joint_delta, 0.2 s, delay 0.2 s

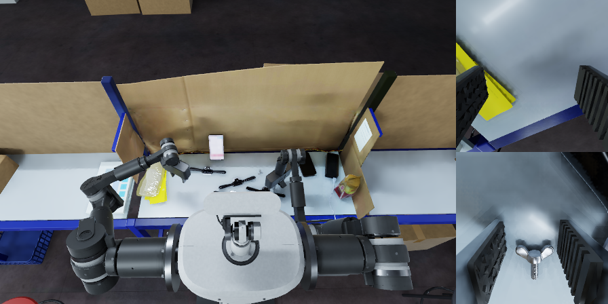R joints -76 99 86 -97 -9 112 146, 470 -221 13, 0 -1 -100, -59 81 -1, 35. L joints 27 67 -20 -101 -66 102 -41, 457 273 139, 0 0 -100, -50 -86 0, 60. Camera -171 21 1281, 56 1 -83, -1 -100 -2

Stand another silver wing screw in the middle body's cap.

R500500500499500501500494 L500500500500500500500499
